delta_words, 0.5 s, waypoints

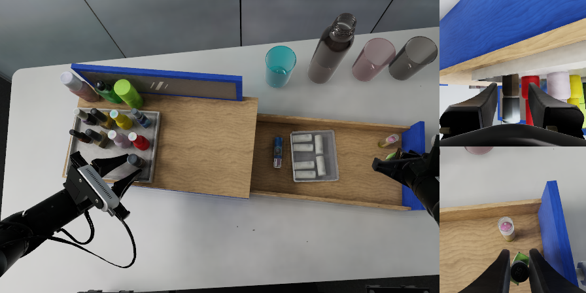R 337 673 125, 10 80 60, 98 2 -20, 15. L -234 636 101, 61 54 58, -68 -2 73, 36. Camera 780, -7 97 22, 100 7 0

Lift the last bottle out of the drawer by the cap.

R left 99 up 40 near 12 tipaway 1 ccw 38 tipright 5 close 6 L left 10 up 58 near 32 tipaway 13 cw 5 tipleft 2 open 1
